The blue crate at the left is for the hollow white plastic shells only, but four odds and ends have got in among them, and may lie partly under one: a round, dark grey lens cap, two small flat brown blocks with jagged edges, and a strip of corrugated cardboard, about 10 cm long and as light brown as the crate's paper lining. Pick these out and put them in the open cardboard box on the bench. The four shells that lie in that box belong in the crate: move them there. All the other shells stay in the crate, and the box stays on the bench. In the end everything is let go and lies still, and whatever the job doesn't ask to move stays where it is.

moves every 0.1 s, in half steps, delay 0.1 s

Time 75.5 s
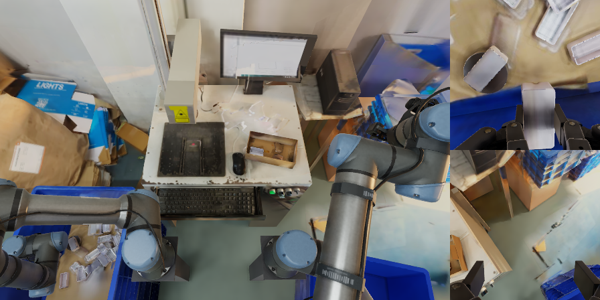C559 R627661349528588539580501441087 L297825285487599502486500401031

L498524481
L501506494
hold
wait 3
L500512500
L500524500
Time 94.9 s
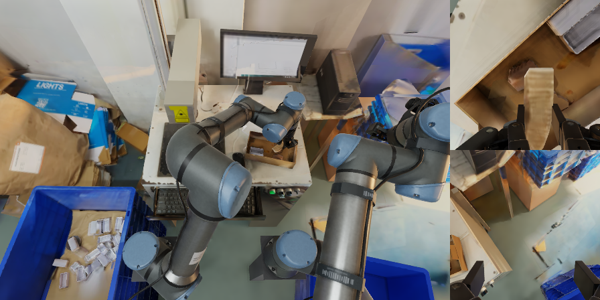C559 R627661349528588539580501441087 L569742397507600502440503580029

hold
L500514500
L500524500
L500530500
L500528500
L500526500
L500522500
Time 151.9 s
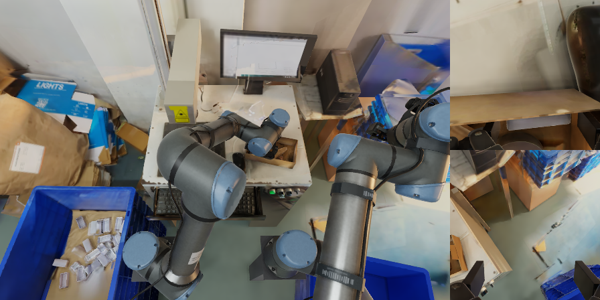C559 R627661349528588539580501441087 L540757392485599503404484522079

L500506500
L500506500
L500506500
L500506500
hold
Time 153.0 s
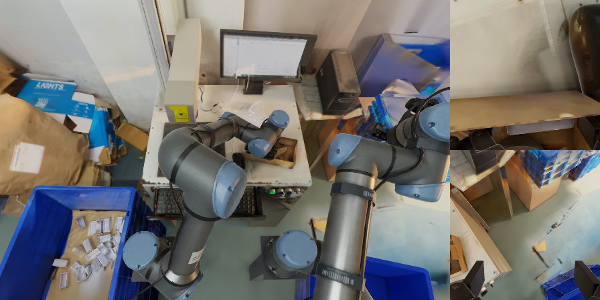C559 R627661349528588539580501441087 L540758392485599503404484522067

L500498500500500500483
L500498500500500500484
L500498500500500500484
L506488499
L513478498
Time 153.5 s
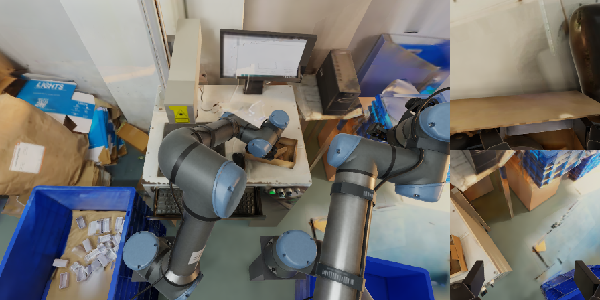C559 R627661349528588539580501441087 L540758392485599503404484522067

L513476498
L508474500
L504470501
L504464503
L504464503
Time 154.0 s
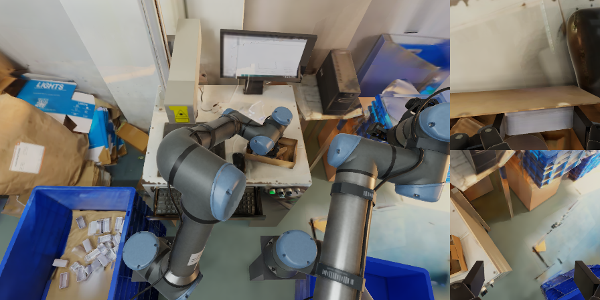C559 R627661349528588539580501441087 L542752392485599503404484522067

L502466502
L501466504
L501466504
L503464505
L501464504
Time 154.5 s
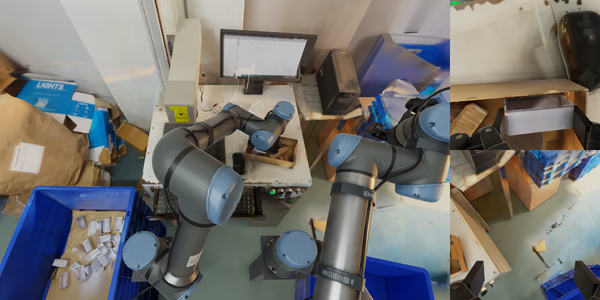C559 R627661349528588539580501441087 L542745392485599503404484522067

L501468504
L502480502
L502490502
hold
hold
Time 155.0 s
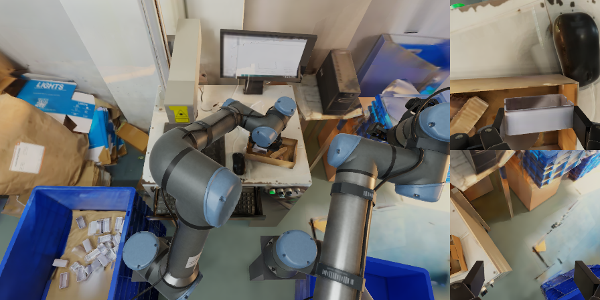C559 R627661349528588539580501441087 L542741393485599503404484522067

hold
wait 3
L493494493
L473482472498498498490
L445466442499496496490
L418454412499492494490
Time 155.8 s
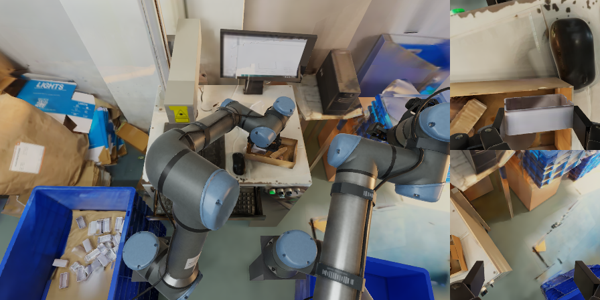C559 R627661349528588539580501441087 L538738388486599503403486521067

L401450386500490492490
L389458365498490489490
L384472348498490489490
L388490340498490489490
L397510342498488489490
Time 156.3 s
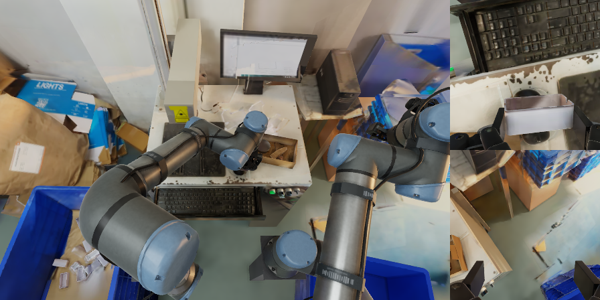C559 R627661349528588539580501441087 L513730357493600501401493514067

L409526355498488489490
L426534375500490492490
L446532405499494494490
L469524441
L487514475
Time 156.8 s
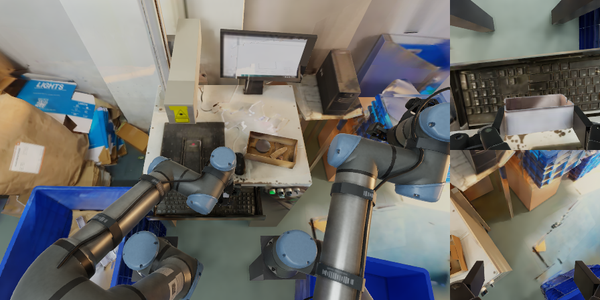C559 R627661349528588539580501441087 L497735331499600500400499507067

L497506493
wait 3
L498502502500496500490
L487504514500492498490
L473506531500484500490
L455510548500478500490
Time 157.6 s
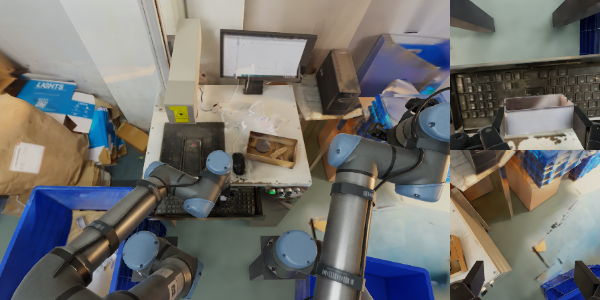C559 R627661349528588539580501441087 L495737333500600500400500503067

L441512561500470500490
L422514572500464500490
L405516576500458500490
L388518577500452500490
L371520574500448500490
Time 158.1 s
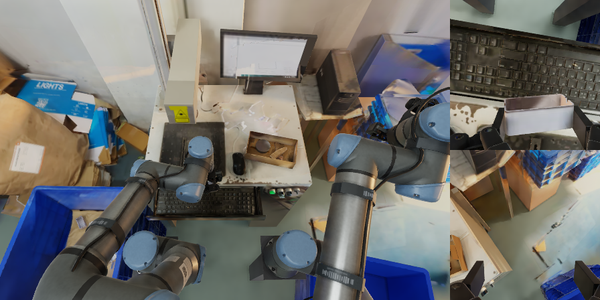C559 R627661349528588539580501441087 L476739349500600500404500473067

L356522566498444500490
L344524556498442500490
L332524541500440500490
L328524524500440500490
L325522507500438500490
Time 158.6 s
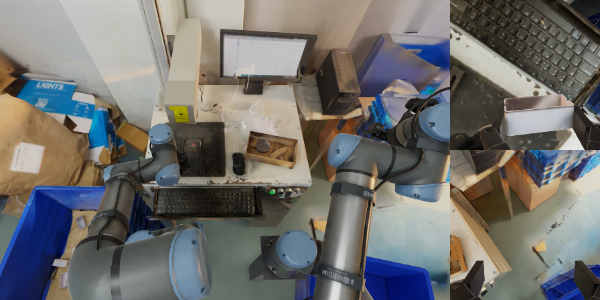C559 R627661349528588539580501441087 L440744361500600500426500433067

L327522489500438500490
L332522474500440500490
L341522457500444500490
L354522448498446500490
L368520438500448500490
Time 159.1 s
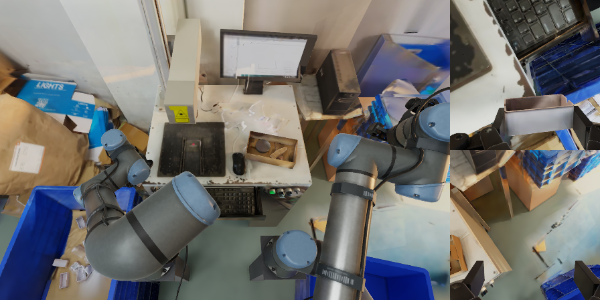C559 R627661349528588539580501441087 L402749355500600500465500406067

L385518436500452500490
L401516435500458500490
L420514441500466498490
L437510446500472498490
L457508459500480500490
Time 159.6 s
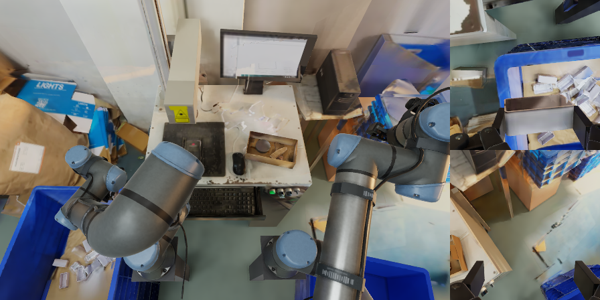C559 R627661349528588539580501441087 L380752341500600500496500400067

L475506474498488500490
L490504490
L496500497
hold
hold
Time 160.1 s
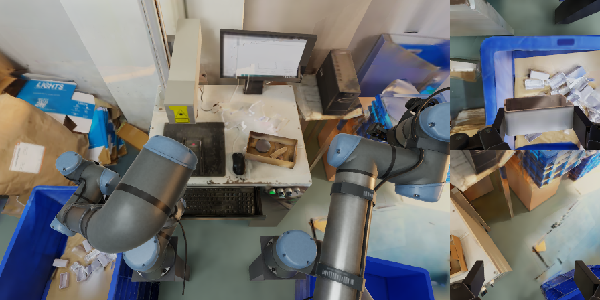C559 R627661349528588539580501441087 L376753338500600500501500400067

hold
L494502499
L476508499500496500490
L447516499500492500490
L419526498498490500490
L397540493498488500490
L378556487496486499490
L364574478496484499490
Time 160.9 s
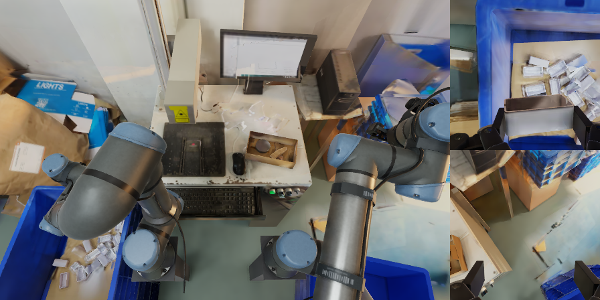C559 R627661349528588539580501441087 L361759337501600499508499400067

L355594468496482499490
L356614456496480499490
L362632447496480499490
L374648438494480499490
L390660429496480499490
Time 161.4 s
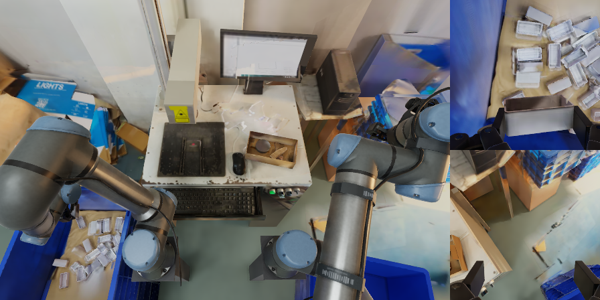C559 R627661349528588539580501441087 L328783329501600496523495403067

L407666424496480499490
L428664424496482499490
L447656428496484497490
L467640434496486497490
L481620445498488498490
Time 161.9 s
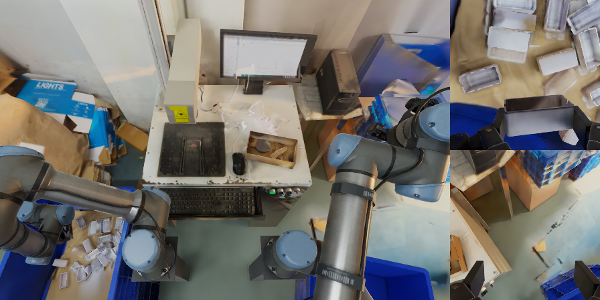C559 R627661349528588539580501441087 L309819312503600493536492407067

L492592460498492500490
L497556475
L500524488
L501506496
hold
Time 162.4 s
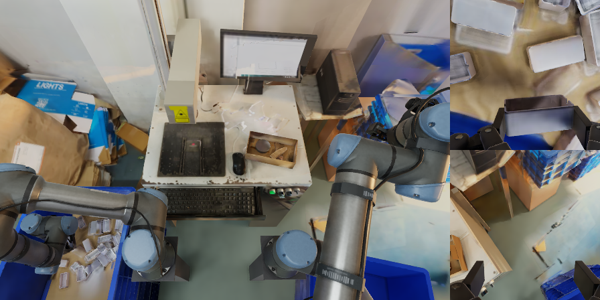C559 R627661349528588539580501441087 L307835305504600492541491409067

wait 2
L500508500
L500514500
L500518500
L500516500
L500514500
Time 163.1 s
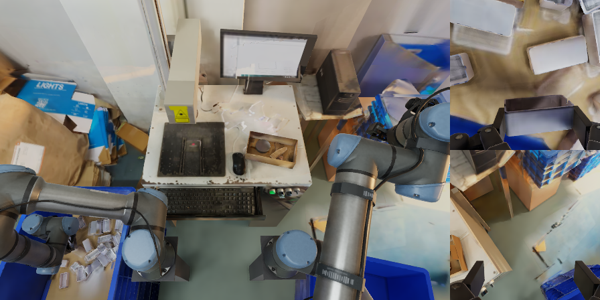C559 R627661349528588539580501441087 L308837305504600492541491409067

L500512500
L500510500
L498510500
L498510500
L500510500
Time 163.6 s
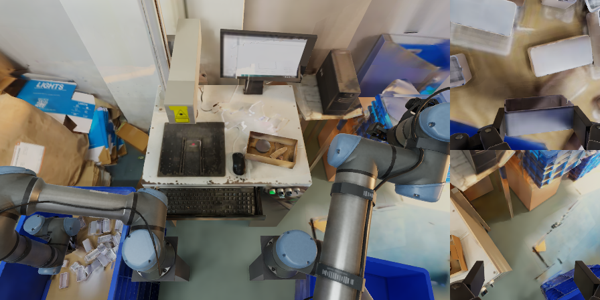C559 R627661349528588539580501441087 L307840305504600492541491409067

L500508500
L500506500
L500506500
L500506500
L500506500
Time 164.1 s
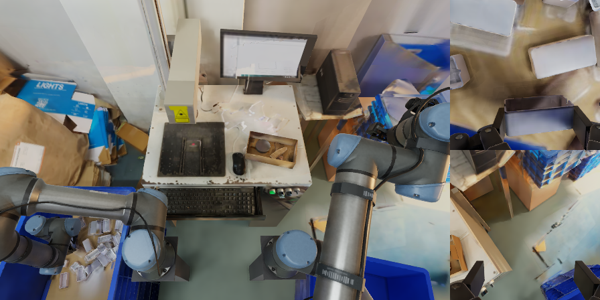C559 R627661349528588539580501441087 L308841305504600492541491409067

L498504500
L498504500
L498506500
L500506500
L500506500
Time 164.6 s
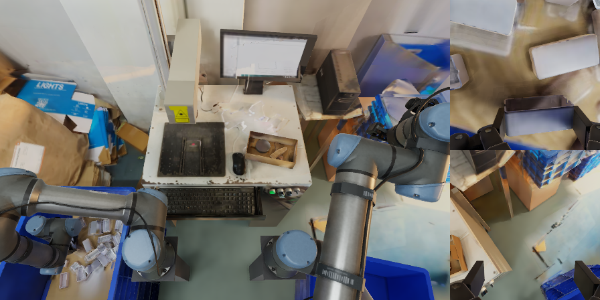C559 R627661349528588539580501441087 L307843305504600492541491409067

L500506500
L500506500
hold
hold
hold
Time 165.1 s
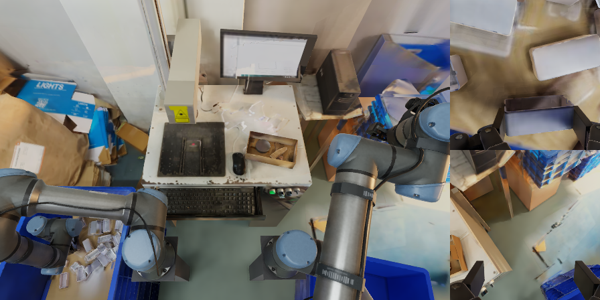C559 R627661349528588539580501441087 L307844305504600492541491409067

hold
L500500500500500500514
L500500500500500500512
L500488500500500500512
L500476500
L500464500
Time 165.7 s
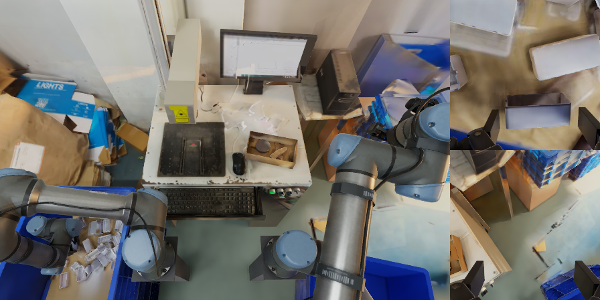C559 R627661349528588539580501441087 L308842305504600492541491409079

L498464500
L498464500
L498468500
L500466500
L500466500
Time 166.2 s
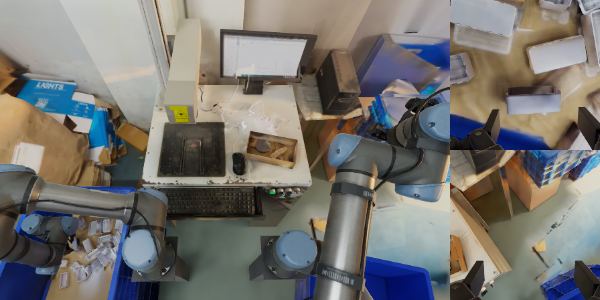C559 R627661349528588539580501441087 L308835305504600492541491409079

L500464500
L498466500
L500466500
L500468500
L500478500
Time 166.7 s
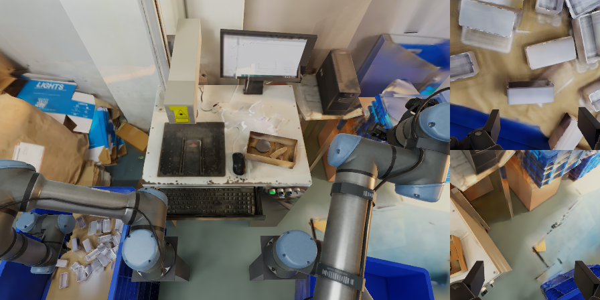C559 R627661349528588539580501441087 L308827305504600492541491409079

L498490500
hold
hold
hold
hold
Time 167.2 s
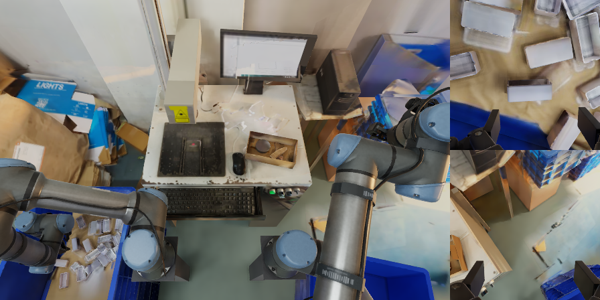C559 R627661349528588539580501441087 L308826305504600492541491409079

hold
hold
hold
hold
hold
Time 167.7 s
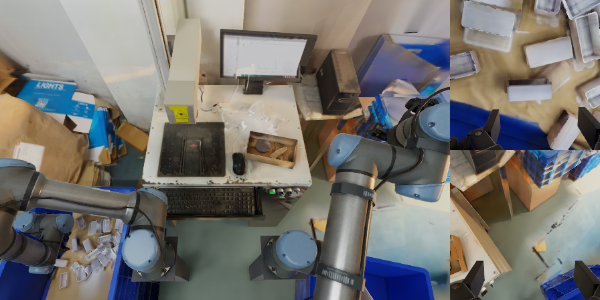C559 R627661349528588539580501441087 L307826305504600492541491409079

hold
hold
hold
hold
hold
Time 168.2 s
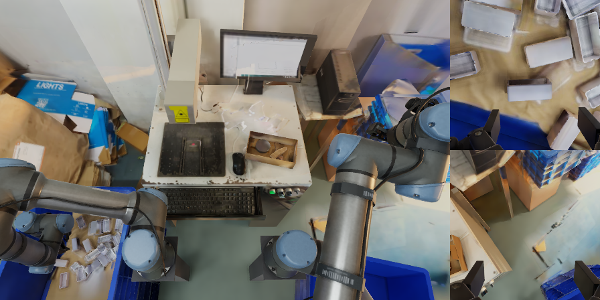C559 R627661349528588539580501441087 L307826305504600492541491409079

done
